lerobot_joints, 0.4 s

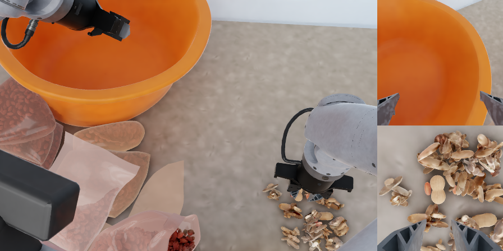R joints 16 -61 -64 -85 146 36 -15, 427 -229 49, 0 0 -100, 20 -98 0, 25. L joints 31 -28 -44 -121 -146 48 82, 459 196 319, 58 -8 -81, -14 -99 0, 83. Camera 1 -166 856, 51 23 -83, 41 -91 0
{"right_j1.pos": 16.2, "right_j2.pos": -60.7, "right_j3.pos": -64.0, "right_j4.pos": -84.7, "right_j5.pos": 145.9, "right_j6.pos": 36.3, "right_j7.pos": -15.4, "right_grip.pos": 30, "left_j1.pos": 30.7, "left_j2.pos": -28.0, "left_j3.pos": -43.9, "left_j4.pos": -121.0, "left_j5.pos": -145.8, "left_j6.pos": 48.3, "left_j7.pos": 82.0, "left_grip.pos": 100}

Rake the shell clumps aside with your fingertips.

{"right_j1.pos": 12.3, "right_j2.pos": -63.4, "right_j3.pos": -63.3, "right_j4.pos": -79.5, "right_j5.pos": 142.4, "right_j6.pos": 37.5, "right_j7.pos": -12.0, "right_grip.pos": 31, "left_j1.pos": 30.7, "left_j2.pos": -28.0, "left_j3.pos": -43.9, "left_j4.pos": -121.0, "left_j5.pos": -145.8, "left_j6.pos": 48.3, "left_j7.pos": 82.0, "left_grip.pos": 100}
